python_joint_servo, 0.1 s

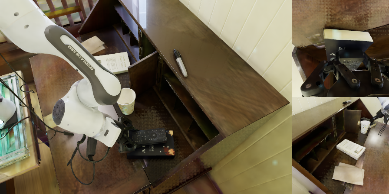R joints -5 34 -34 -116 106 156 -106, 525 -425 41, 58 -21 -79, 34 94 0, 59. Camera 435 -695 778, 24 50 -84, 90 -43 0
arm.servo_j([-0.095, 0.590, -0.587, -2.027, 1.846, 2.727, -1.850])
arm.gripper.move(0.059)

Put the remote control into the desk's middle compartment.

arm.servo_j([-0.035, 0.304, -0.659, -2.195, 1.440, 2.711, -1.654])
arm.gripper.move(0.019)
